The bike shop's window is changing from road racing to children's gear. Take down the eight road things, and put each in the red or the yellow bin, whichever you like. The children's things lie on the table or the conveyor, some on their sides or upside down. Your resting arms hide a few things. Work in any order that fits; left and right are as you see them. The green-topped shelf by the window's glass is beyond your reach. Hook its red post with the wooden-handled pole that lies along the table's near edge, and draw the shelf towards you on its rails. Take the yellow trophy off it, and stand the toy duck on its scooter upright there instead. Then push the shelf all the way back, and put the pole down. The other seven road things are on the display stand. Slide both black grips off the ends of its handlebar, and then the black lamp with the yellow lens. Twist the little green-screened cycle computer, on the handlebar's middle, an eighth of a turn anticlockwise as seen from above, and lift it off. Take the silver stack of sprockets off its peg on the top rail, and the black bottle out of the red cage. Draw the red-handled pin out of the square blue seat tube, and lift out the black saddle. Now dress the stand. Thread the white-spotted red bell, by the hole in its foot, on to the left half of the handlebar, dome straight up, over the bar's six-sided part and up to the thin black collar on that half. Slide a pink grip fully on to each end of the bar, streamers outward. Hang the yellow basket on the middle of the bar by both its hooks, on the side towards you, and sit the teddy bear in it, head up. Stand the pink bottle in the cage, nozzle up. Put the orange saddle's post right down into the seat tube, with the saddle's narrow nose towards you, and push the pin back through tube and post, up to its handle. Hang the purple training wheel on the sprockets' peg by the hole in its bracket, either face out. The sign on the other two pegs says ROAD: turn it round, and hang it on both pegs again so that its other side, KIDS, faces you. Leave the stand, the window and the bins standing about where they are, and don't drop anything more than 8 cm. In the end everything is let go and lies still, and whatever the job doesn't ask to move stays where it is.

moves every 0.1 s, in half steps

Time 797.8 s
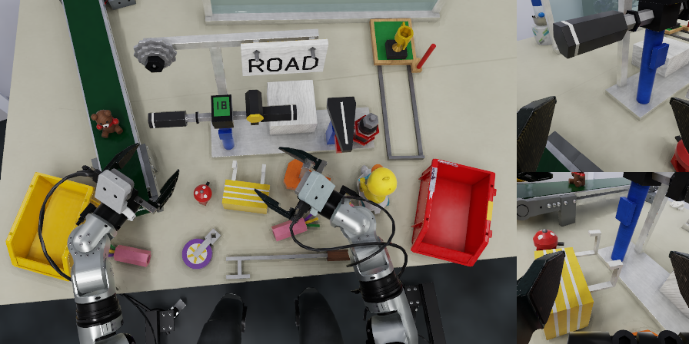C574 R501677303416509553551482584082e552679234 L455673307554512583583506445082e440675225

R500496498504496494500
R498490496509490486500
R498488494511488482500
R498486492513486481500
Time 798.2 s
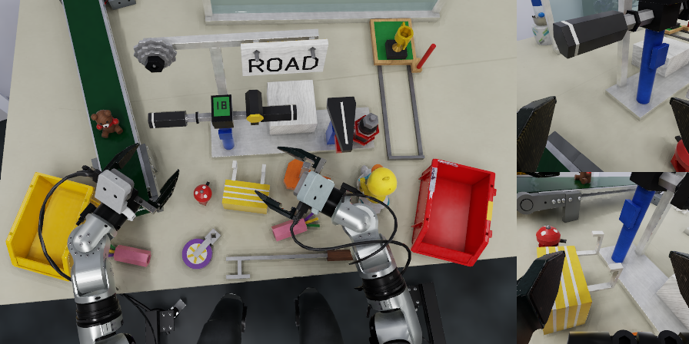C574 R501676302414512549545476586082e554677235 L455673307554512583583506445082e440675225

R500488492511486480500
R502486492511486478500
R502486494511488478500
R502488494511488478500
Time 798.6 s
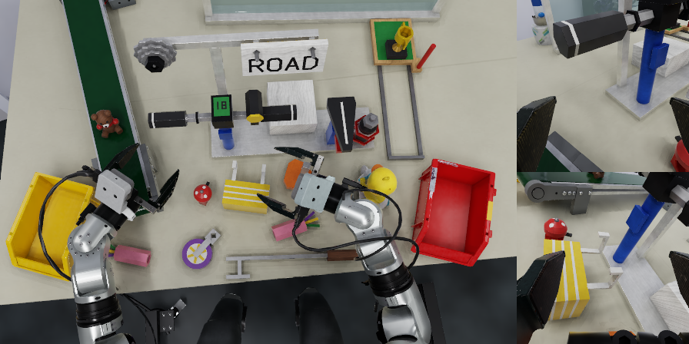C574 R501674300412520542534465587082e556674238 L455673307554512583583506445082e440675225

R504486492509486478500
R506484492509484476500
R508478492507482470493
R510476492506480466493
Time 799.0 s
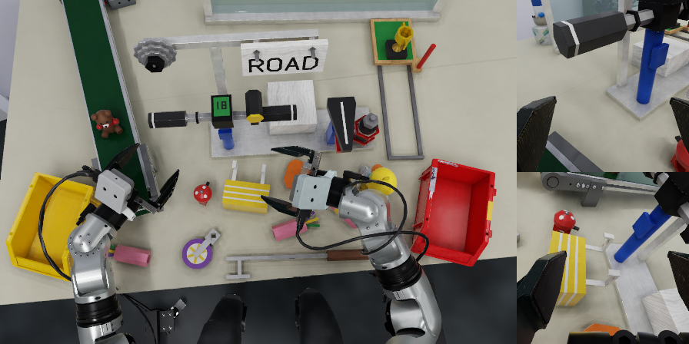C574 R501671299411531534518456588078e559669242 L455673307554512583583506445082e440675225

R514472495498482462485
R516470499490484461488
R520468511482496461482
R523472521476506463487
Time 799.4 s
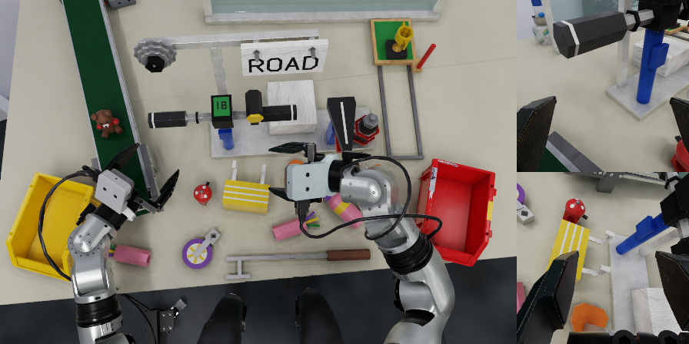C574 R502664299418553523499457591057e559657250 L455673307554512583583506445082e440675225

R524478539476520465492
R528484553479530467500
R527492565492534466500
R523500567502530464500
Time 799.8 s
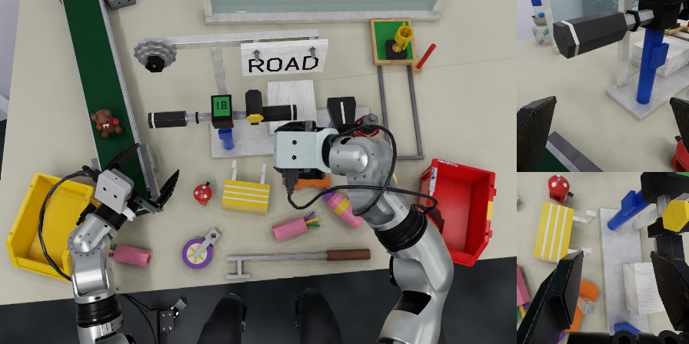C574 R504660307434570528502465594053e554646258 L455673307554512583583506445082e440675225

R519504563510522462500
R519502559514518463500
R516500549516512465500
R514498541515510469500
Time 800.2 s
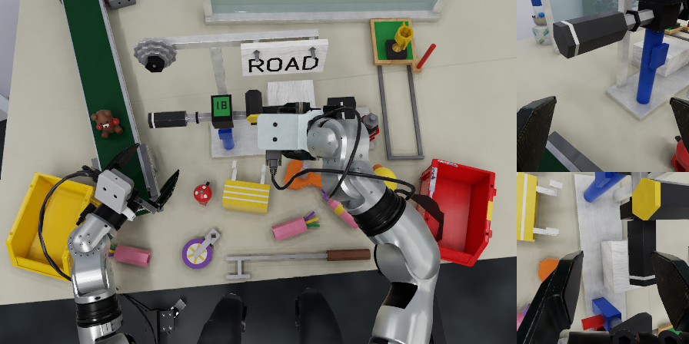C574 R506661315453580538501458591053e547640261 L455673307554512583583506445082e440675225

R513496533513508473500
R511494531513506475500
R511492527513506477500
R511490527513504477500
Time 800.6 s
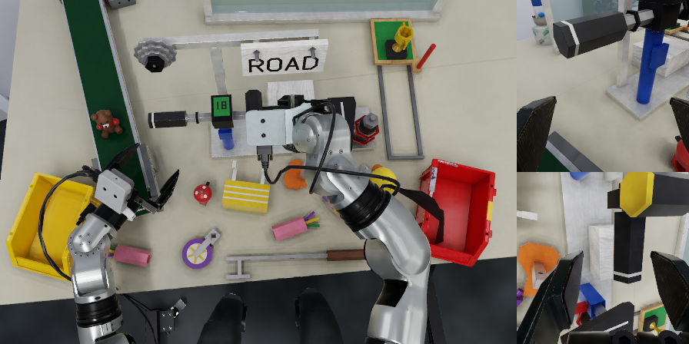C574 R507662319467584543495453588053e543637262 L455673307554512583583506445082e440675225

R509490518511504486500e490480502
R507490512506504492500e496484500
R508492506
R506488506
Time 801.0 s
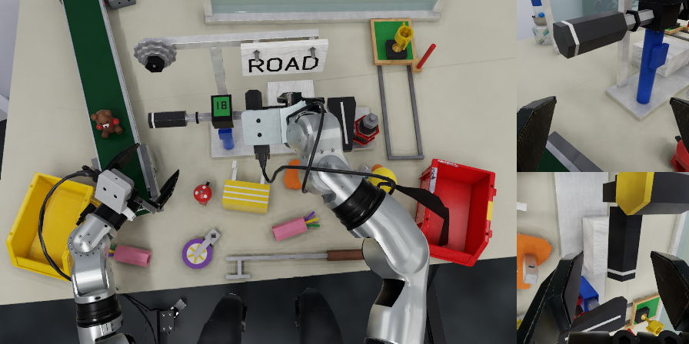C574 R507663321472585546492451587053e542636263 L455673307554512583583506445082e440675225

R504488506
R502486506
R504490504
R502492502
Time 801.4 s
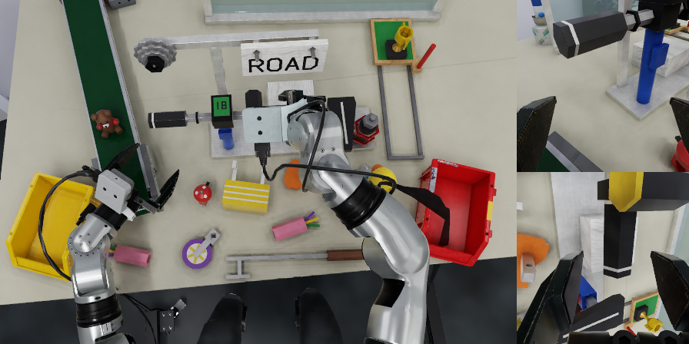C574 R507661321472584547493450586053e542635263 L455673307554512583583506445082e440675225

R502494502
R502496502
hold
hold
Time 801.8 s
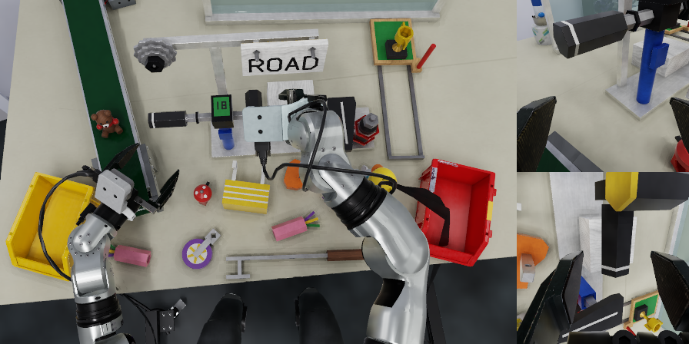C574 R507661321472584547494450586053e541635263 L455673307554512583583506445082e440675225

hold
R498512508500502502500
R495522514
R493524512498502502500
R492526510
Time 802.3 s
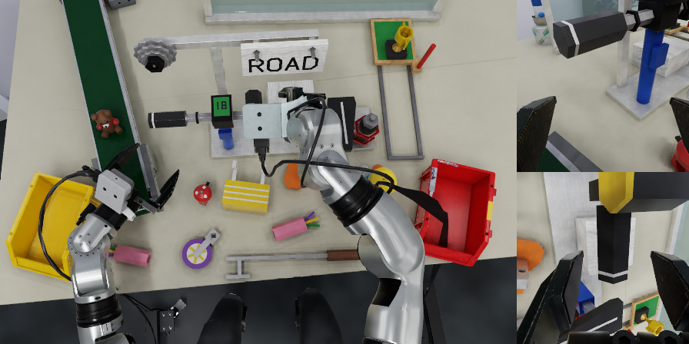C574 R507663323472583548496449586053e540636263 L455673307554512583583506445082e440675225

R494526510
R492526508
R494520504
R494518504
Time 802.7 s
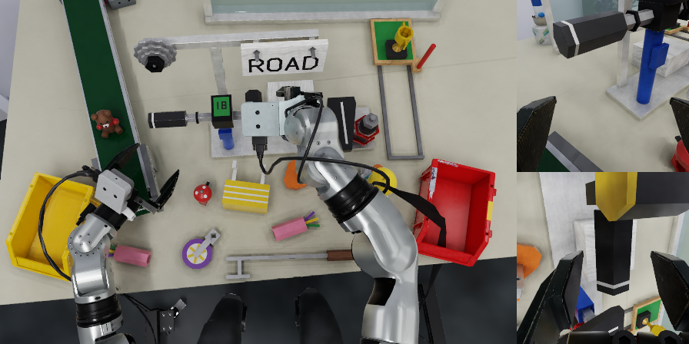C574 R506665325471583547496450586053e538637263 L455673307554512583583506445082e440675225

R494520504
R492524506
R492522506
R494518504498498498464
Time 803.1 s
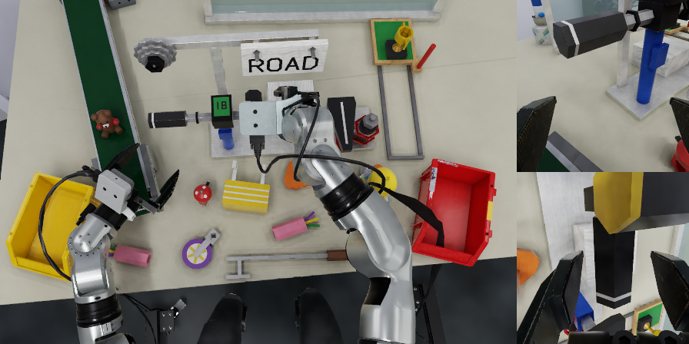C574 R505668326471583547497450586046e537638263 L455673307554512583583506445082e440675225

R498514500498498498464
R498510498498498498477
R498504502502500498491
R498504502502500498491
R498506502502500498491
R498504502
R498504502
R498504502
R498504502
R498504502
R498504502
R498504502
R498504502
R498504502
R498504502
R498504502
R498504502
R498504502
R516504503
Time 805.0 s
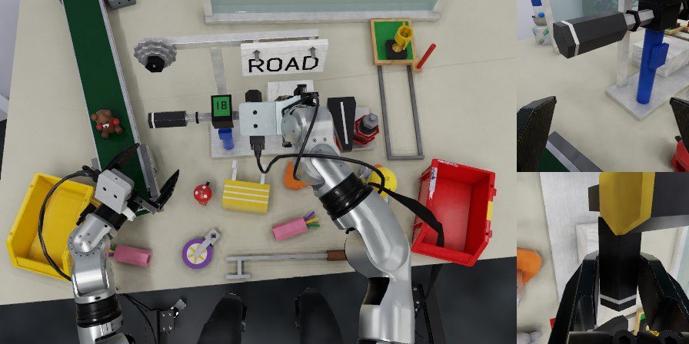C574 R505668326471584546496451587026e537638263 L455673307554512583583506445082e440675225

R532502503
R550502504
R566502505
R568500505
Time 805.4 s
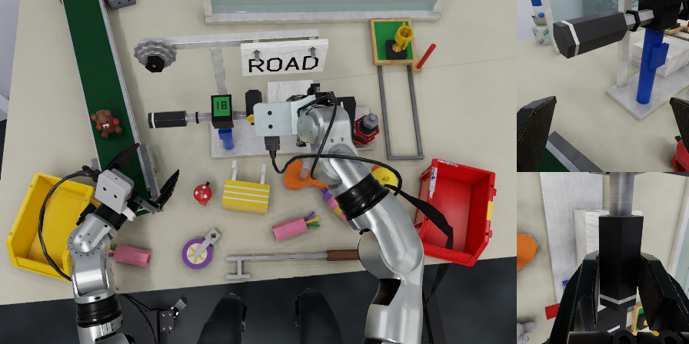C574 R512668326470584546494450586026e542639263 L455673307554512583583506445082e440675225

R560500505
R558502505
R558502505
R540502502
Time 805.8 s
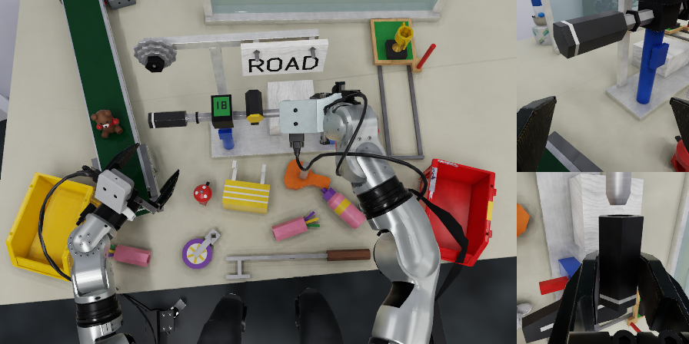C574 R522669327472584547496450586026e546639262 L455673307554512583583506445082e440675225

R514500497
hold
R502500496
R502500498
R502500498
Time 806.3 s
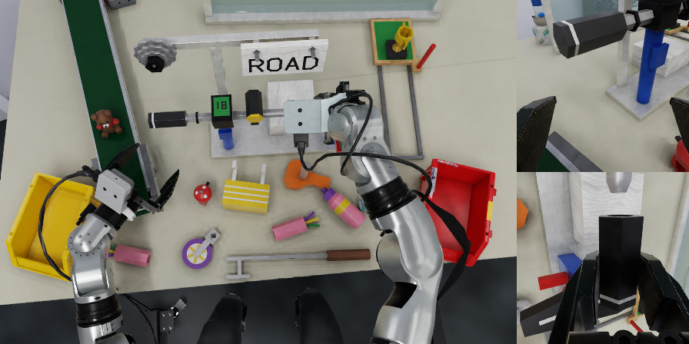C574 R522669327472584547495450586026e547639261 L455673307554512583583506445082e440675225

R502500498
hold
hold
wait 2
R520488491496508508490
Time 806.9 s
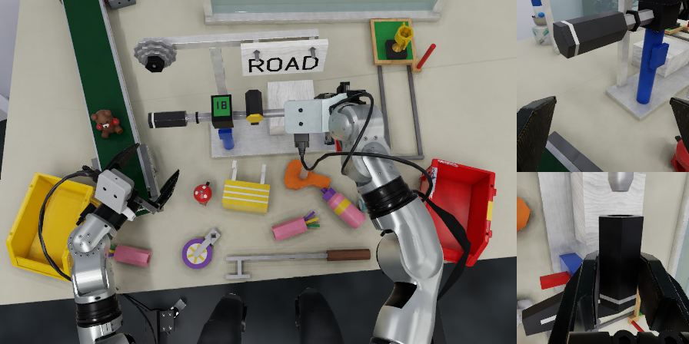C574 R523669327472584546496451587026e548639261 L455673307554512583583506445082e440675225

R539478482489516516490
R555474468485524521490
R562476461481528525490
R572486453481534523490
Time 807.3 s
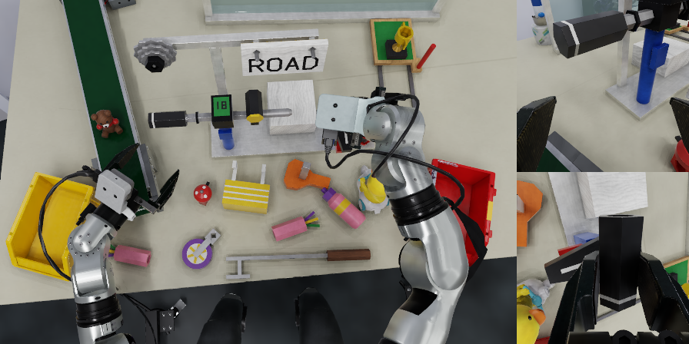C574 R535664322469584544516459590026e555637258 L455673307554512583583506445082e440675225

R568496451479536523490
R574504447479538519490
R574510447479540517490
R583516444481542513490
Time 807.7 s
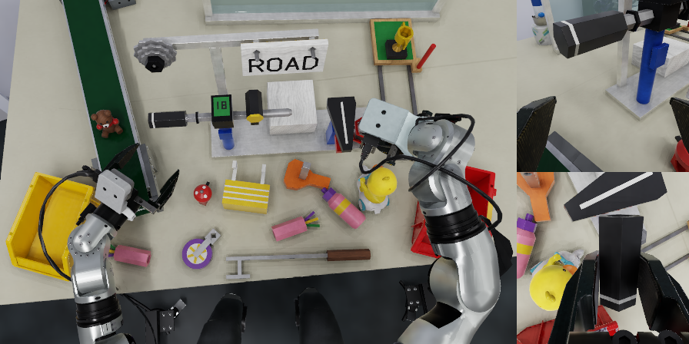C574 R549665313471586541542473587026e564637251 L455673307554512583583506445082e440675225

R581522442482544509490
R585522438482544501490
R581524438482544497490e532484455
R587530430480546491490e530482453
